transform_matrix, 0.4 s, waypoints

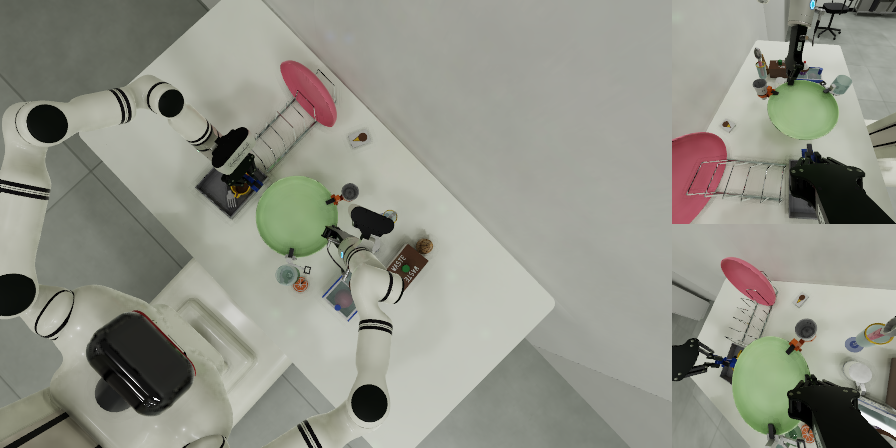R 431 -64 122, 10 42 -90, 36 -86 -36, 4. L 383 162 151, 2 -48 -88, -100 -8 2, 11. Camera 368 -105 1354, 6 4 -100, 68 -73 1
right matrix: 0.927 0.362 0.097 0.431 0.292 -0.859 0.420 -0.064 0.236 -0.361 -0.902 0.122; gripper: 0.004
left matrix: 0.082 -0.996 0.017 0.383 -0.873 -0.080 -0.482 0.162 0.482 0.024 -0.876 0.151; gripper: 0.011

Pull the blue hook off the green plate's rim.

right matrix: 0.927 0.362 0.099 0.431 0.292 -0.861 0.418 -0.065 0.236 -0.358 -0.903 0.122; gripper: 0.000
left matrix: 0.081 -0.997 0.020 0.383 -0.872 -0.080 -0.483 0.168 0.483 0.021 -0.876 0.158; gripper: 0.000
